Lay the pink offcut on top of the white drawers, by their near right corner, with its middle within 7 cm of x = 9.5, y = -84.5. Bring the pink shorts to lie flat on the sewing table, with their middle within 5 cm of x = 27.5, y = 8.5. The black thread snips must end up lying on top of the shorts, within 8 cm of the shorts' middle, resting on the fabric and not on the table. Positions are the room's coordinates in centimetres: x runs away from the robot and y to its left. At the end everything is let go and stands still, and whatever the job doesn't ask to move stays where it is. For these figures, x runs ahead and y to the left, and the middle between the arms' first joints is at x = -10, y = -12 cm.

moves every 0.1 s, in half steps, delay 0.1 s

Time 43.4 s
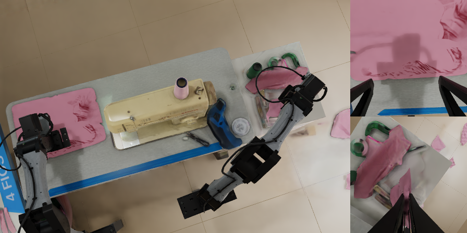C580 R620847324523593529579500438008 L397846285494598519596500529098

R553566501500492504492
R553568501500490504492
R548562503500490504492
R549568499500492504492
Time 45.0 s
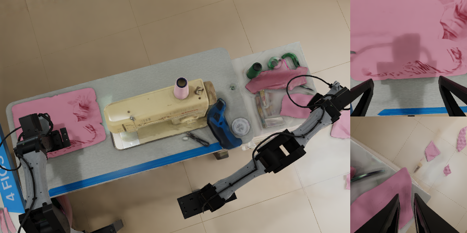C580 R651868322525592531579499439024 L397846285494598519596500529098

R481538495496494511500
R481538495496494511500
R481514495496494509500
R485482494497496507500
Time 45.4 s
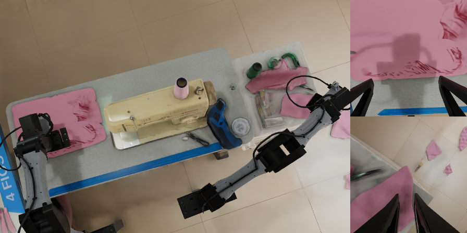C580 R650870322522593530580500440025 L397846285494598519596500529098

R484446492496488499500
R485422490495478492500
R475418482490468486508
R472406479489460479508
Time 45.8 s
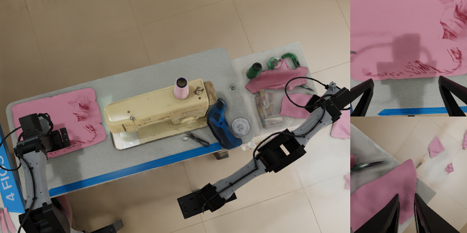C580 R647868320518594528585500447028 L397846285494598519596500529098

R469406475488456474508
R471416474487456473500
R469428475485454473506
R468436477483454472500
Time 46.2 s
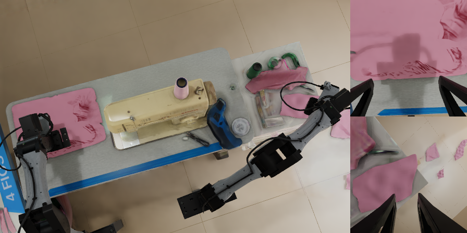C580 R643858317521594527593489466037 L397846285494598519596500529098

R466436476483452472506
R471432480485452471505
R474428479486452469507
R474428479486452469500
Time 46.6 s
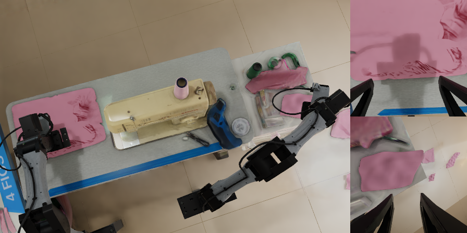C580 R638853314523594525597480487044 L397846285494598519596500529098

R475432480487456472505
R477438483488460474500
R485454490491472479500
R490468492495484485500
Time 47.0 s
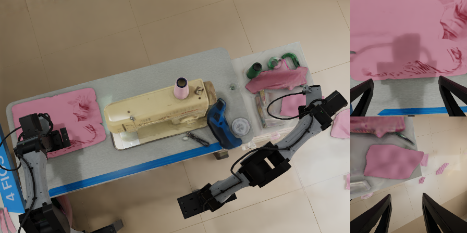C580 R635846311527593525595470509049 L397846285494598519596500529098

R493476497498492489500
R493480495499496491500
R494476498501498492500
R496472499501498492500
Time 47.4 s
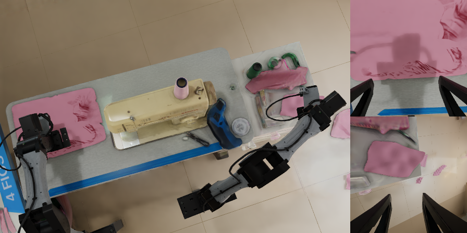C580 R634846310528593524594468514049 L397846285494598519596500529098

R497474501503500493500
R500484500
hold
R499506497
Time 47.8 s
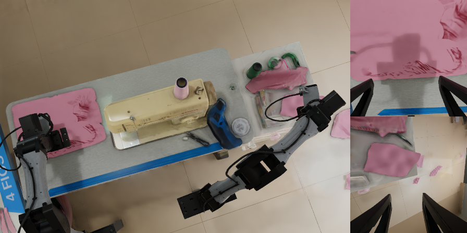C580 R634841311531591525592464514049 L397846285494598519596500529098

R499508497
R500504500
hold
hold
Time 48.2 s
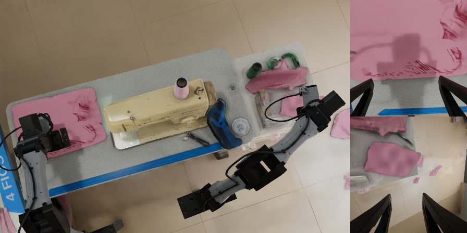C580 R633842310531592525592465514049 L397846285494598519596500529098

R474502495500490506500 L500522504
R447500488502480511500 L499544508
R419500482504468517500 L499570513
R408488482507462520500 L499592513
R405482485509458521500 L501584513
R401486486509458523500 L501566515
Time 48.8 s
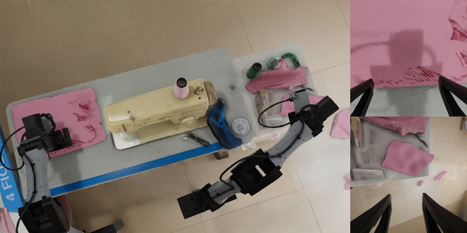C580 R623842307522593528592471526049 L397855286495598518596500529098

R396494482508456524500 L501548515
R393498479507456526500 L500544511
R392496480507454526500 L506542496
R390494480508454529500 L509540482
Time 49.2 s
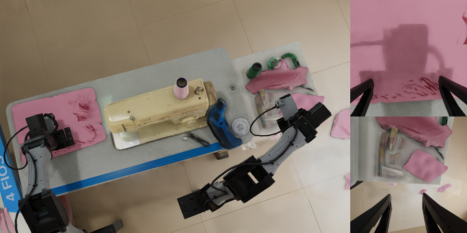C580 R610841304508594534588478543049 L397862288494598519596500529098

R390492480508454529500 L518528458
R384494479508454529500 L523518440
R383496477506456528500 L531516418
R381496476506458528500 L535516402491500496500
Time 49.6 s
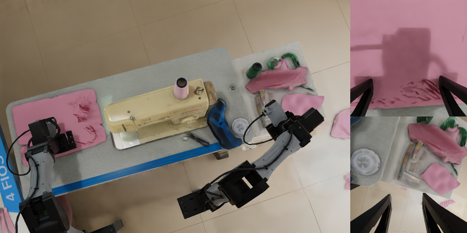C580 R597841301492593536579484559049 L398864285492597524596500529098

R383494475506460528500 L536516398489500496500
R386496474506462528500 L536516398489500496500
R387498472505466526500 L536516400489500496500
R385500469505470526500 L536516398489500496500
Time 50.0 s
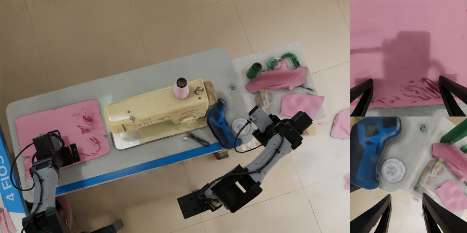C580 R580841297476590535566489574049 L402864272492597525596500529098

R386500467503474525496 L533504408489500496500
R390502469504476523500 L530494415488500498500
R392504468502480522495 L521474439488500498500
R392506468502482522500 L512454462493500497500
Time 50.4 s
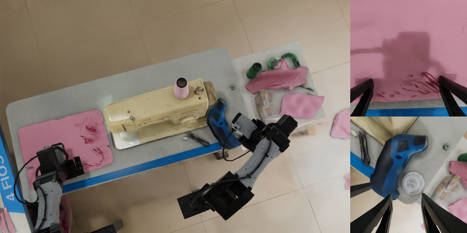C580 R567842294467588533558491581046 L406863261493597521596500529098

R397508467501486520495 L501438479
R399510468502488518500 L492428488502500501500
R403512469503492516495 L482422487506502502500
R406514473501496515500 L472422479506502502500
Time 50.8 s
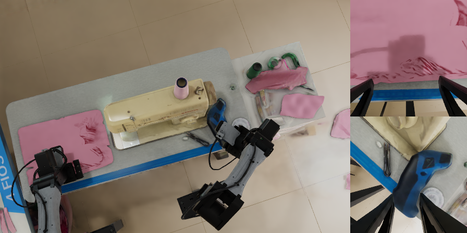C580 R552845288460587530549493587040 L406855259494598521596500529098

R415514476501500513495 L465420474506504502500
R422514479499504513500 L463420473508506501500
R449506487498508512500 L463420473508508501500
R472500496497508514500 L466420472510510502500
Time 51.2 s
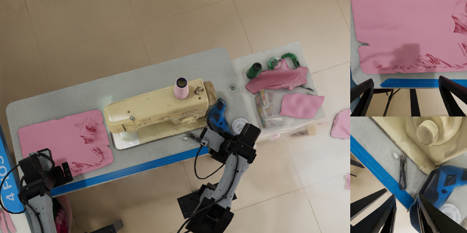C580 R540848284458586530546492589035 L399844256491597524595501532098

R487498499497508514500 L467418475510510502500
R488500498495506513500 L469418475513512501500
R484500496495504513500 L468418477513512501500
R485500494495502513500 L472422477511512500500
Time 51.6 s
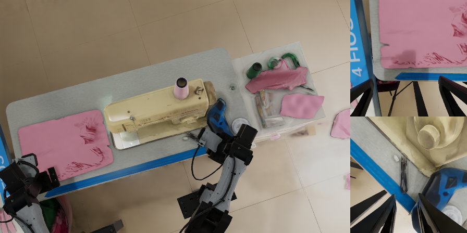C580 R539847284458585531548492587035 L390830251489595530595501532098

R488500493496502511500 L487442484509512499500
R489500494495502507500 L492450486509512499500
R492500493 L496458488507510498500
R496500494 L491454490509508499500
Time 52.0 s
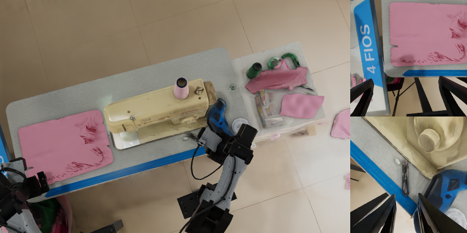C580 R538847284455584531549494587035 L386824249489594532595501530098

R498500495 L491456495510508502500
L497468497509508499500
L499476497507508498500
L498476499505506498500
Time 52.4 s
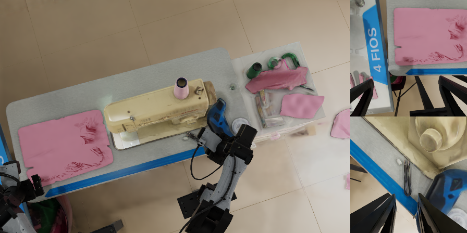C580 R537847284455584530549496587035 L384819248488593535596501529098

L496474500506506500500
L496476500506506500500
L496480499507506498500
L496480500505506498500
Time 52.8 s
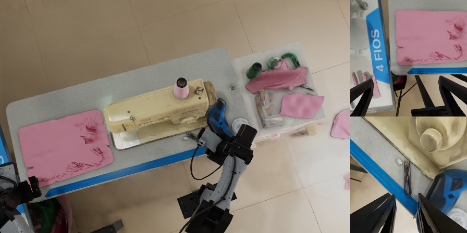C580 R537847284454584530549496587035 L382816247488593536596501528098

L499484504505506498500
L502488505505506498500
L505494504505504498500
L503494503
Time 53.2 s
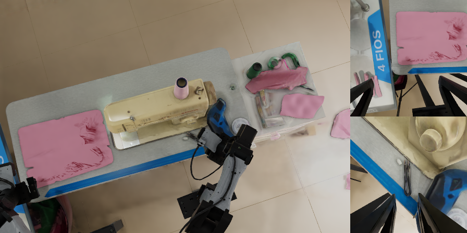C580 R537847284455584530549496587035 L382814246489592537596501528098

L502494505
L502494505
L502494505
L501494503
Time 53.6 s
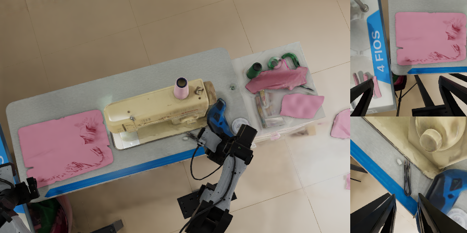C580 R537847284455584530549496587035 L382814247490592538596500527098

L501494503
L499496502
hold
hold
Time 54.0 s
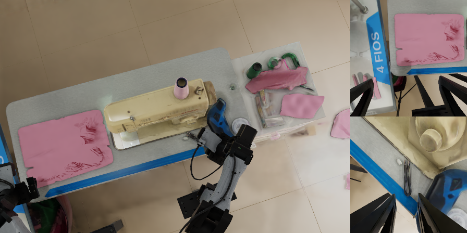C580 R537847284455584530549496587035 L382814247490592539596499526098

hold
R493518506
R485536511500498496500
R476556519498500495500
R477566528499502491500
R485562533501506492500
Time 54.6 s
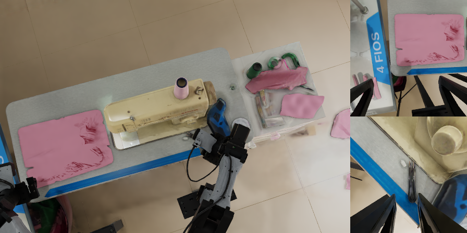C580 R533853283454585526546498589035 L382814247490592539596499526098

R495552536504508491500
R504538536505508491500
R508530531507508494500
R509528521506506496500
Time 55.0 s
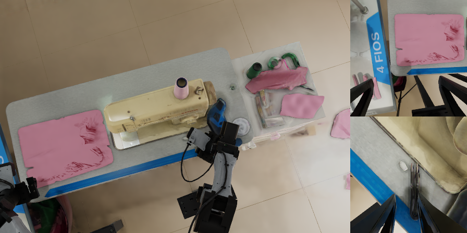C580 R530862285457587525547498588035 L382814247490592539596499526098

R510528514505504498500
R508526507
R508526497
R507518498
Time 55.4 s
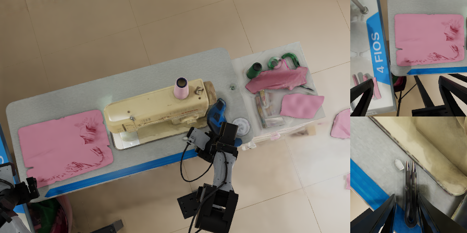C580 R530865286457586526548497588035 L382814247490592539596499526098

R506518496
R507518498500500496465
R508518497500500496465
R511516500500500494482
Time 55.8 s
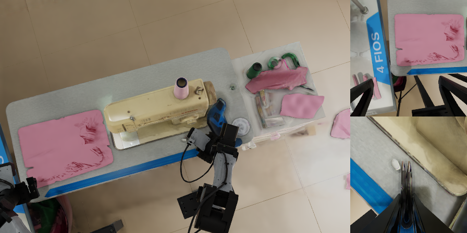C580 R529865286455585527549498587019 L382814247490592539596499526098

R511518500501500492482
R511518500501500492482
R515500499501500492490
R522484500498500493490
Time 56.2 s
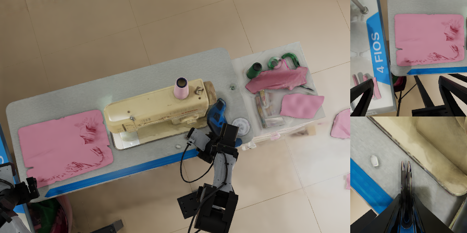C580 R529865286455585527549497587018 L382814247490592539596499526098

R522462498498500493490
R518440498500500494490
R500428494504498495490
R481432482
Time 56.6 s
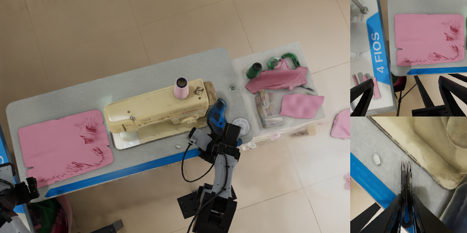C580 R531858285459586529549494587018 L382814247490592539596499526098

R472446472
R468454473493500502490
R482470485493504502490
R493480495496506500490
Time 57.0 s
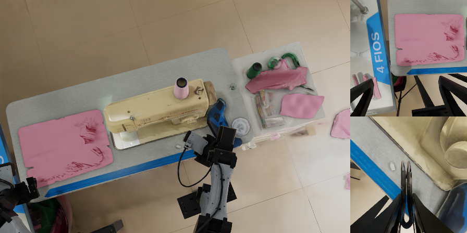C580 R527852281458586528546494588018 L382814247490592539596499526098

R503488503
R503488508
R504488512
R503488514
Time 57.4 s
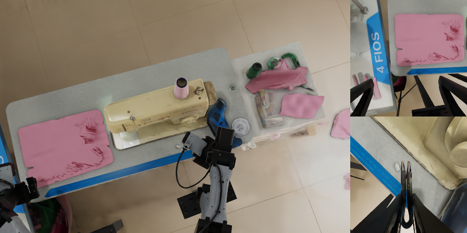C580 R526851280458587526548497588018 L382814247490592539596499526098

R503488514
R503492510
R502496505
hold
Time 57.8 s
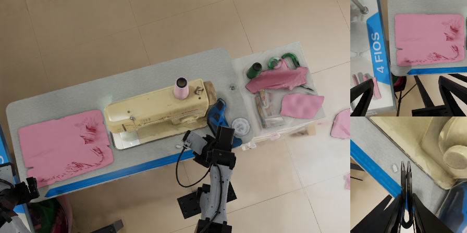C580 R526850281459587527549496587018 L382814247490592539596499526098

hold
R475496499502498501490
R448494495502496501490
R426492491
R423494490499502502490
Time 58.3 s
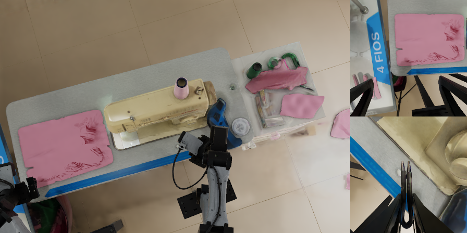C580 R519848280457586526543494590018 L382814247490592539596499526098

R423502488496506500490
R425508489494510500490
R428508492496512500490
R429506496498512499490
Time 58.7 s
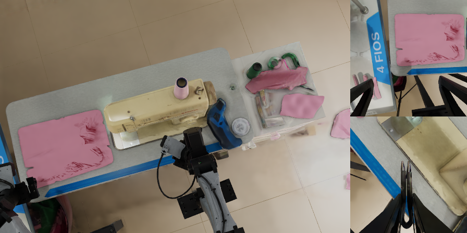C580 R506846277456587523538495592018 L382814247490592539596499526098

R427506500498512499490
R424504503500510500490
R420496508504510501490
R417490511507510505490
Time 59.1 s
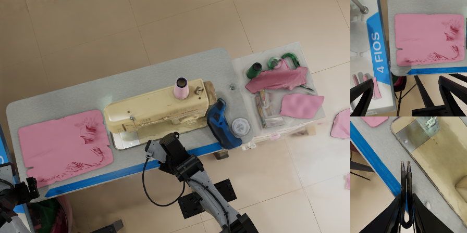C580 R494848273458589518535498593018 L382814247490592539596499526098

R412484512511508506490
R410484513510508508490
R408488512508506507490
R407490514508506507490
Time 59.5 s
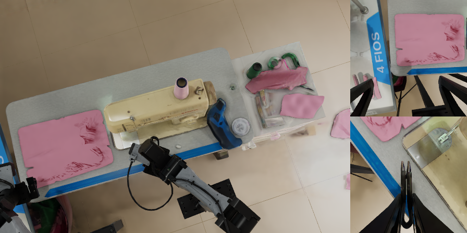C580 R481848271458589518533497594018 L382814247490592539596499526098

R405490513508506507490
R403490514508504507490
R402490516507504509490
R403492519507502509490
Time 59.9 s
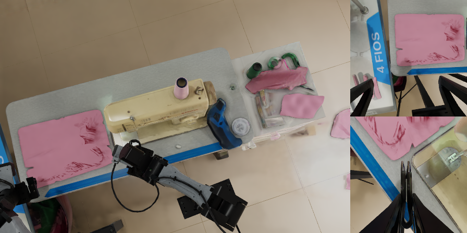C580 R467848270458589517532497595018 L382814247490592539596499526098

R403494519505502508490
R403496519506502507490
R402496521506500507490
R404498521506500507490
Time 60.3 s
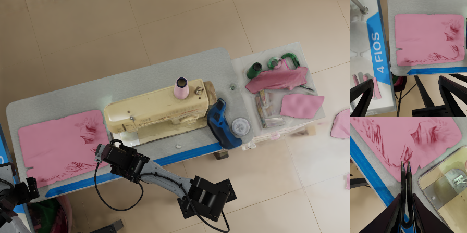C580 R452848271457589517531497595018 L382814247490592539596499526098

R407502525506500507490
R407504525505500504490
R409506525505500504490
R409508525
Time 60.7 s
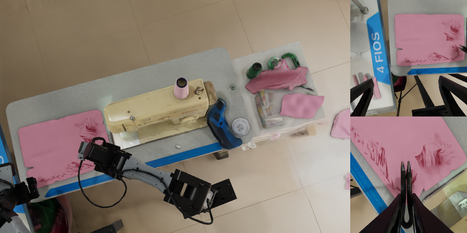C580 R436849274455588517529496596018 L382814247490592539596499526098

R415512526
R418516524502500501490
R418516524
R421518523503498499490
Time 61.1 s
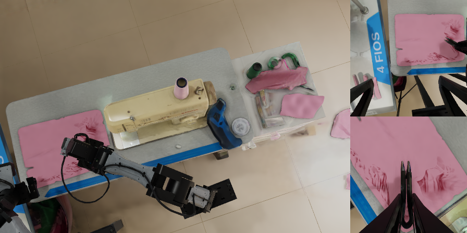C580 R423849277454587517529496596018 L382814247490592539596499526098

R419520521
R421522521
R428538520501498496490
R437552519
